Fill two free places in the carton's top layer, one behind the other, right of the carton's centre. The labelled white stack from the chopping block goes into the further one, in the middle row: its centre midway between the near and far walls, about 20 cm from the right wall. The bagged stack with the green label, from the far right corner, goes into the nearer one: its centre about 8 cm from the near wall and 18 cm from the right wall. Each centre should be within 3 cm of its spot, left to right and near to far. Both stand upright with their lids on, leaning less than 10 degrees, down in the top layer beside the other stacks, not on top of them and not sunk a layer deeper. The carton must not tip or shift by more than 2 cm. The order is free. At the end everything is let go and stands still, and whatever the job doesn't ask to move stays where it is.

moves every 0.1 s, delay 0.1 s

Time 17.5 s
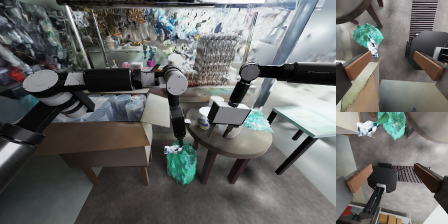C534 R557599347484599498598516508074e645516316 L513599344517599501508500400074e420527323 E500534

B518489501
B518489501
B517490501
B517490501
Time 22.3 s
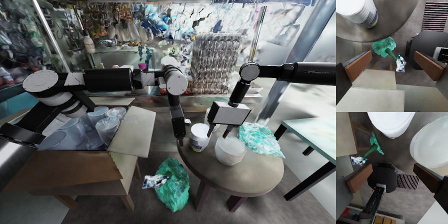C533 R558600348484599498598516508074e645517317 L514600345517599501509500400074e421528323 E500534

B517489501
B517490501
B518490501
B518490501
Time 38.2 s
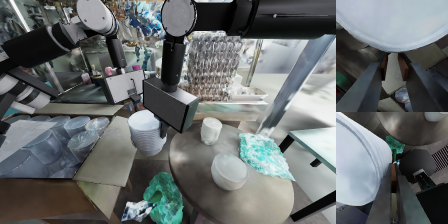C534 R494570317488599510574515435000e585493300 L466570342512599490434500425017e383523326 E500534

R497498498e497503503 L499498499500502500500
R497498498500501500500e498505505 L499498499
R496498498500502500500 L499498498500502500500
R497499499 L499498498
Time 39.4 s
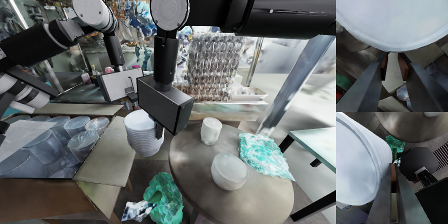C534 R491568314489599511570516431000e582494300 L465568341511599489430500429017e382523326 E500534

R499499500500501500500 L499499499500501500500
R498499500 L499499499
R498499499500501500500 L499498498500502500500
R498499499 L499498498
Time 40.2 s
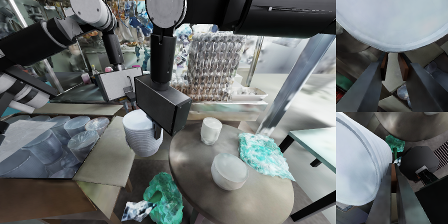C534 R490567313489599512569516429000e581494299 L464567340511599488428500431017e382523325 E500534

hold
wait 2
B502504500
B502509500
B503514500
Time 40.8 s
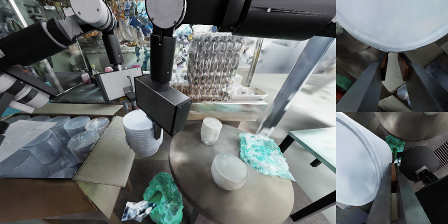C534 R490567313489599511569516429000e580494300 L464567341511599488428500431017e381523326 E500534

B503517500
B503519500
B503520500
B504520500
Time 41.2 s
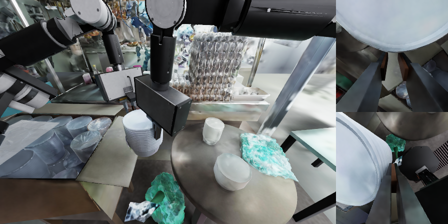C533 R491566312489599511569516429000e582493299 L465566339511599488428500430017e384522324 E500534

B504520500
B504520500
B504520500
B503520500
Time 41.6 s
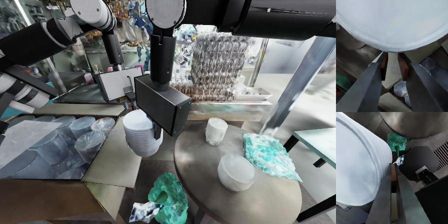C534 R490568313489599511569516429000e582495300 L464568340511599488428500430017e383523324 E500534

B503520500
B503520500
B504520500
B504520500
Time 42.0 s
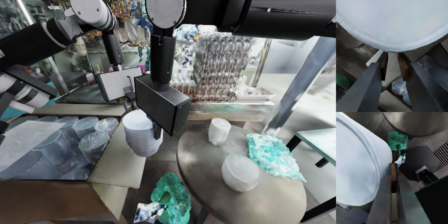C534 R489566313489599511569516430000e580493300 L463566340511599488428500430017e381522324 E500534

B504519500
B504519500
B503519500
B503520500
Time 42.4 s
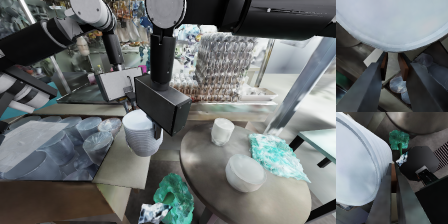C534 R486565311489599511569516429000e577492298 L460565339511599488428500431017e378521323 E500534

B503520500
B504520500
B504520500
B504520500
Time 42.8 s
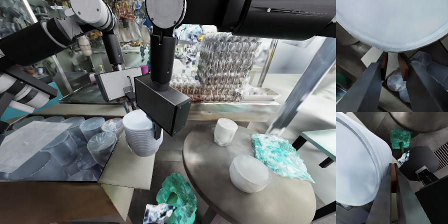C534 R487569312489599512568516429000e578496297 L461568339511599488427500431017e379524325 E500534

B504520500
B503520500
B503520500
B503520500
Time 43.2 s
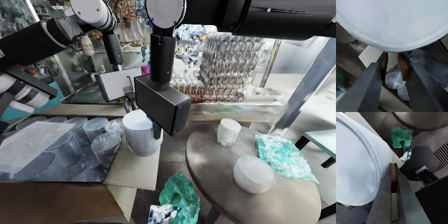C533 R491566313489599512568516428000e582493298 L466566340511599488427500432017e384521326 E500534

B504520500
B504520500
B504520500
B504520500
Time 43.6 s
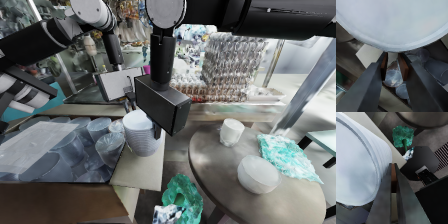C534 R492568312489599511569516429000e583495298 L466568339511599488428500431017e385523325 E500534

B504520500
B503519500
B503519500
B503519500
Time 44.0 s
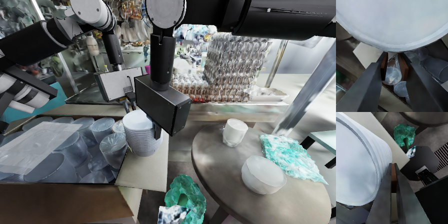C534 R488564314489599512568516429000e579491300 L462564341511599488427500431017e380520327 E500534

B504520500
B504520500
B504520500
B504520500
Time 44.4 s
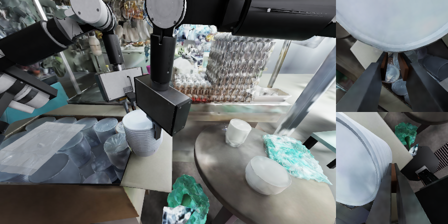C534 R489564310489599511568516429000e580491296 L463564337511599488428500431017e381519323 E500534

B503520500
B503520500
B503520500
B504520500
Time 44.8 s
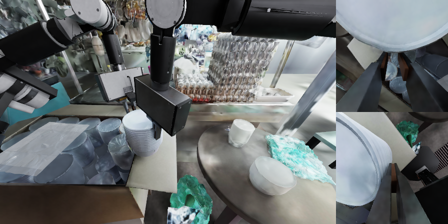C533 R493567315489599511568516429000e584494301 L467566342511599488428500431017e385522327 E500534

B504520500
B504520500
B504520500
B503520500
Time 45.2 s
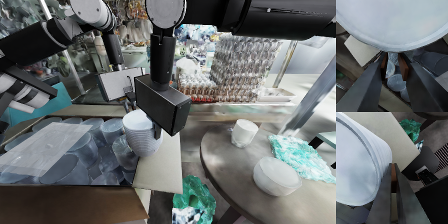C533 R489562311489599511569516430000e581489299 L463562338511599488429500430017e382517322 E500534

B503520500
B503520500
B504520500
B504520500
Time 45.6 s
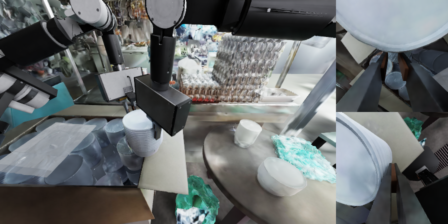C534 R490567312489599511568516429000e581494299 L465566340511599488428500431017e383522325 E500534

B504520500
B504519500
B504519500
B503519500
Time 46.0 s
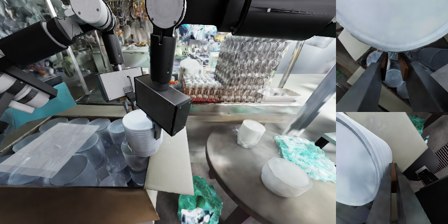C533 R490565316489599511569516429000e581492302 L464565343511599488428500431017e382520328 E500534

B503520500
B503520500
B504520500
B504520500
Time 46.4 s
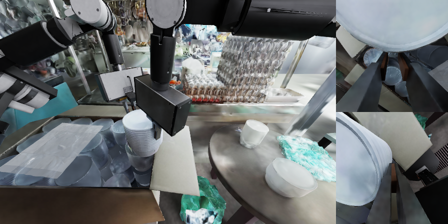C534 R491567312489599511569516430000e582494299 L465566339511599488428500430017e383522323 E500534

B504520500
B504520500
B503520500
B503520500
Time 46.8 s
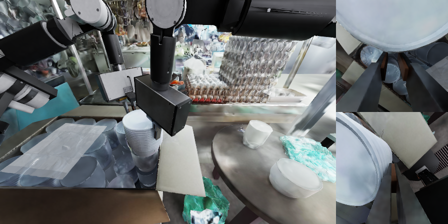C534 R490563312489599511569516429000e581490299 L464562339511599488428500430017e382518324 E500534

B503520500
B504520500
B504520500
B504520500
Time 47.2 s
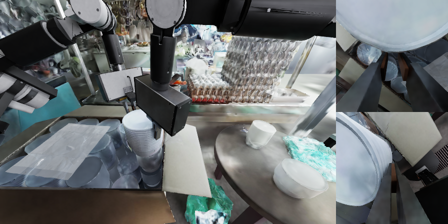C534 R490567312489599511569516429000e581494299 L464567339511599488428500431017e382523324 E500534

B504520500
B503520500
B503519500
B503519500
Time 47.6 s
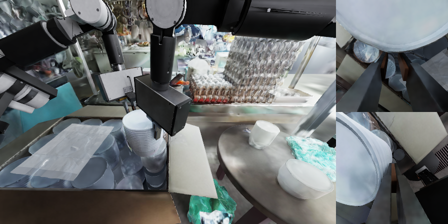C533 R490567313489599511568516429000e581494299 L464567341511599488428500431017e382523326 E500534

B504519500
B504520500
B504520500
B504520500
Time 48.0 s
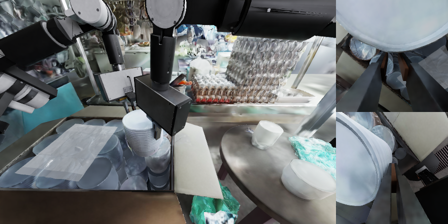C534 R490567316489599511569516429000e581494302 L464567343511599488428500431017e383523328 E500534

B504520500
B503520500
B503520500
B503520500
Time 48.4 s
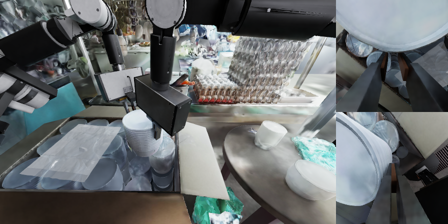C534 R490566312489599511569516430000e581493299 L464566339511599488429500430017e382522323 E500534

B504520500
B504520500
B504520500
B504520500
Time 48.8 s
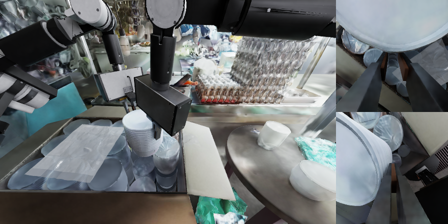C533 R489568315489599511569516429000e580495301 L463567342511599488428500431017e382523327 E500534

B503520500
B503520500
B503520500
B504520500
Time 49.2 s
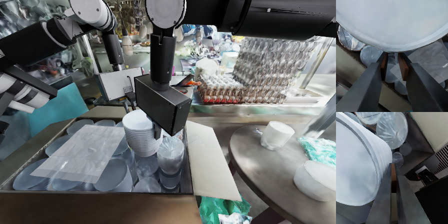C533 R491565313489599511569516429000e583492300 L466564340511599488428500431017e384520325 E500534

B503515500
B503510500
B502505500
hold
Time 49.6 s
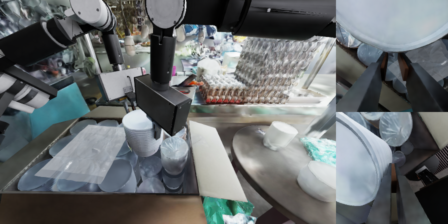C533 R488566314489599511569516429000e579493301 L462565341511599488428500430017e380521326 E500534

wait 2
R498506502 L499506501
R497511504 L497511503
R498510504 L497511502
R498511503 L498511502
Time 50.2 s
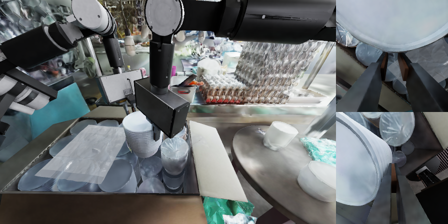C533 R487569315489599511569516429000e579494302 L462569342511599488428500431017e379523327 E500534

R498513504 L498512503
R498511504 L498511503
R499511504e499509509 L499511503
R499512504e500510511 L499513503
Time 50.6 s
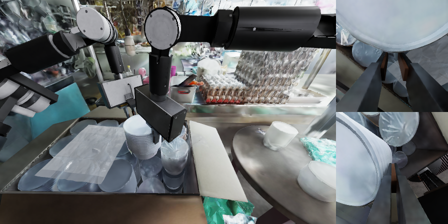C533 R487574316489599512569516429000e578496304 L461574343511599488428500430017e378526328 E500534

R499510503 L499511502
R500511504 L500511503
R500513505 L500513504
R500511504 L500511503
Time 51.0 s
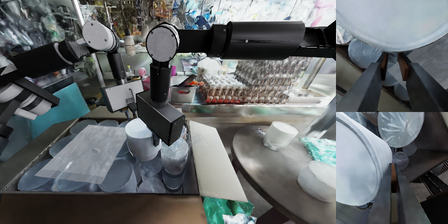C533 R487579318489599511569516429000e578499307 L461579345511599488428500430017e377529329 E500534

R500511504 L500511502
R500512504 L500513502
R501511503 L500511502
R500511503e501510509 L500511502
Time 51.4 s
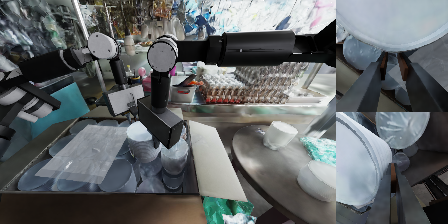C533 R487584319489599511569516429000e578501309 L461583346511599488428500430017e376532330 E500534

R500513503e501512510 L500513501
R500512501 L500512500
R500511501 L500512500
R500513502 L500513500
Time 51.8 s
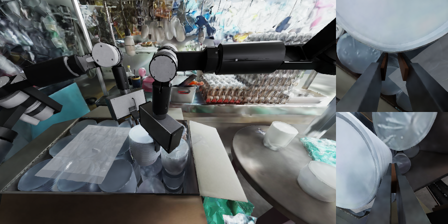C533 R487589320489599511569516429000e578505312 L461589347511599489428500431017e376535331 E500534

R500511502 L500511500
R500511501 L500512500
R500513501 L500513500
R500511501e501511508 L500511500
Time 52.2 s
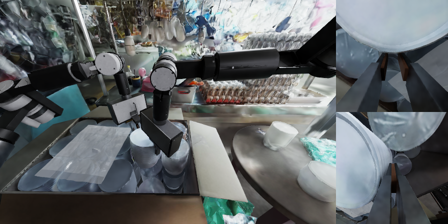C533 R487594320489599511569516429000e577507313 L461594347511599489428500431017e375538332 E500534

R500510501e501511509 L500510500
R499510500 L500511500
R500509501 L500510500
R500508501 L500508500
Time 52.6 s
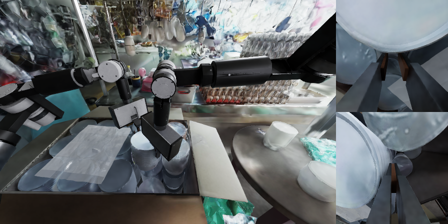C533 R487599320489599511569516429000e577511316 L461599347511599488428500431017e375541332 E500534

R500508501 L500507499
R500507501 L500507499
R500506501e501509506 L500507500
R500506501e501510507 L500506500
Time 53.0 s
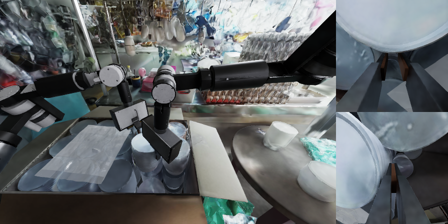C533 R487602320489599512569516429000e577512317 L461602347511599488428500431017e374542333 E500534

R500505500 L500505500
R500504501 L500504500
R500503501 L500503499
R500503501 L500504499
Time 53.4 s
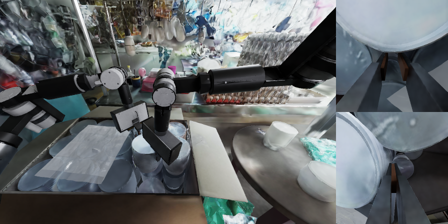C533 R487604320489599511569516429000e577515319 L461604347511599488428500431017e374543333 E500534

R500504501 L500504500
R500504501e501508505 L500503500
R500503501e501509506 L500503500
R499502500 L500503500
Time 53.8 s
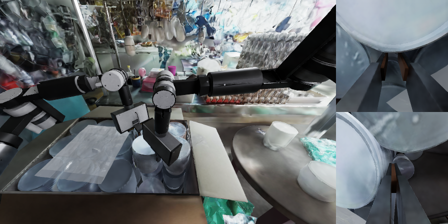C533 R487605320489599511569516429000e577517320 L461605347511599488428500431017e374544333 E500534

R499502501 L500503499
R500502501 L500503499
R500502501 L500502500
R500502501 L500502500
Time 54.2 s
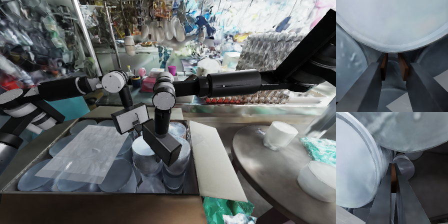C533 R487606320489599511569516429000e577518321 L461606347511599488428500431017e374545333 E500534

R500503501e501508505 L500503500
R500503501e501509505 L500503499
R499502500 L500502499
R500502501 L500502500
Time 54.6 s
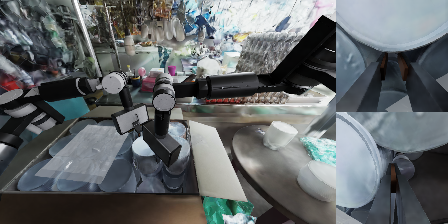C533 R487607320489599511569516429000e577520322 L461607347511599488428500431017e374545333 E500534

R500502501 L500503500
L500502500
hold
Re501505503
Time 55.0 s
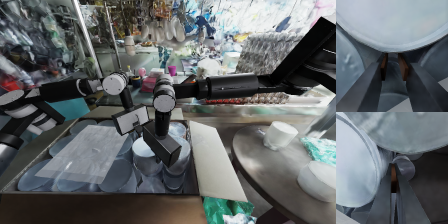C533 R487608320489599511569516429000e577521322 L461608347511599488428500431017e374546333 E500534

Re501505503
hold
hold
hold
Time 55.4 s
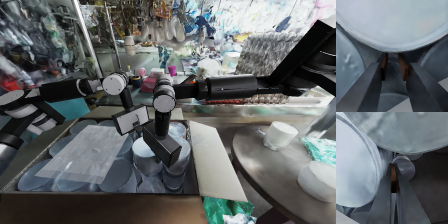C533 R487608320489599511569516429000e577521322 L461608347511599488428500431017e373546333 E500534

R503500497 L497500502
R507500493 L495500504
R505494496 L497494503
R501488500 L499489501
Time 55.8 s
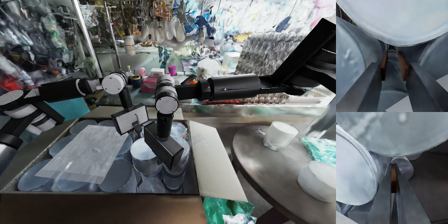C533 R488607319489599512569516429000e578520322 L460607348511599488428500430017e373545333 E500534

R500487501 L500487500
R500492501e502502501 L500491500
R500491500e502502502 L500491500
R500488500 L499488500
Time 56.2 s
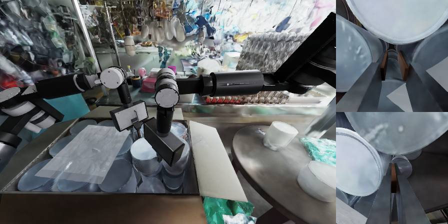C533 R488602319489599512569516429000e579519322 L460602348511599488428500430017e373543333 E500534

R500487501 L500486501
R500492500 L500491500
R500491500 L500492500
R501487501500499500500 L500488500500499500500
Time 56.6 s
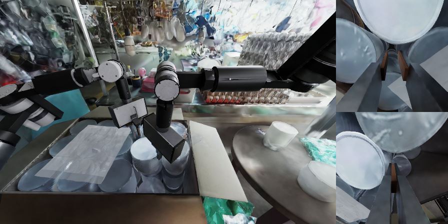C533 R488597319489599512569516429000e579518321 L460597348511599488428500430017e374540332 E500534

R501487501 L500486500
R500492501 L500491500
R504495504499496500540 L500495501501497500500
R509494507499493499540 L501494501501494501500
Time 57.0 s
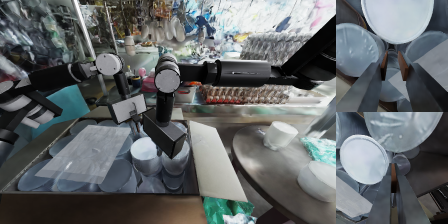C533 R489593319489599511571516432019e581516321 L460593348512599489430500428017e375537331 E500534

R510494508500493499540 L501494501500493501500
R508495507500494500534 L501495500500494500500
R508497508499494500519 L501497500501493501500
R510499509499493499500 L502498501501492501500
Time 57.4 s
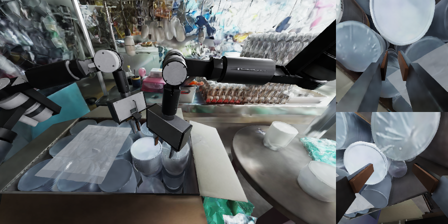C533 R493591322488599509577515438071e585517322 L461591349512599490437500422017e375535331 E500534

R510499509500492499500 L502498501501493501500
R510498509500492500500 L502499500501493501500
R507499506500495500500 L501499500500495500500
R507500507500495500500 L501499500500495501500
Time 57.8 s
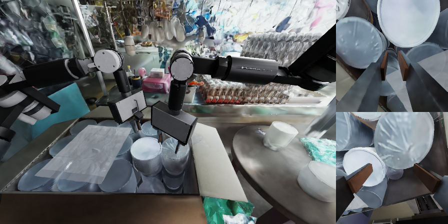C533 R497591326488599507584514448073e589519324 L462591349512599493446500416017e375533330 E500534

R509499509499493499500 L502499500500493501500
R509499510499493499500 L503499500501492501500
R509499510500492500500 L503499500501492501500
R507499506500495500500 L501499500500495500500
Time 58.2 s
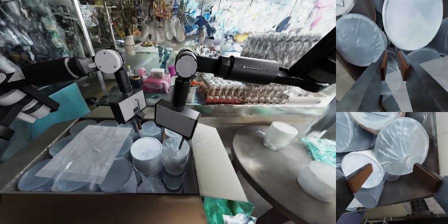C533 R501590330488599505590513458073e592520326 L463590349512599495458500409017e376531330 E500534

R507500507500495499500 L502499500500495500500
R508499510500492499500 L503499500500493501500
R509499510499493499500 L503499499501493501500
R509499510499493499500 L503499499501492501500
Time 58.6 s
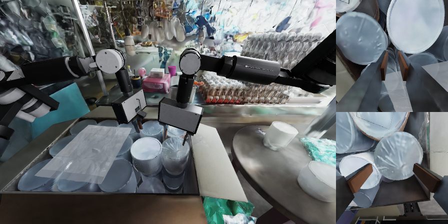C533 R504590333489599504593511466073e595522327 L464590348512599496465500406017e377530329 E500534

R506499507500495500500 L502499500500495501500
R506500508500495500500 L503499500500495501500
R508499511500492499500 L504499500500493501500
R508499511500492499500 L504499500500493501500
